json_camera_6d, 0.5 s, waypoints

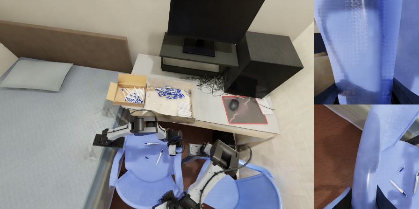R 23 533 722, -57 43 70, -35 -90 26, 17. L 171 338 1064, 52 60 60, -83 20 52, 56. Camera 1210, 2 -48 -87
{"right": {"position": [0.023, 0.533, 0.722], "rotation": [-0.743, 0.095, -0.662, -0.350, -0.899, 0.263], "gripper": 0.017}, "left": {"position": [0.171, 0.338, 1.064], "rotation": [-0.188, 0.771, -0.609, -0.831, 0.205, 0.517], "gripper": 0.056}}

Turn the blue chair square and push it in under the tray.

{"right": {"position": [0.021, 0.497, 0.738], "rotation": [-0.757, 0.087, -0.648, -0.305, -0.923, 0.233], "gripper": 0.000}, "left": {"position": [0.179, 0.310, 1.075], "rotation": [-0.184, 0.785, -0.591, -0.831, 0.197, 0.520], "gripper": 0.016}}
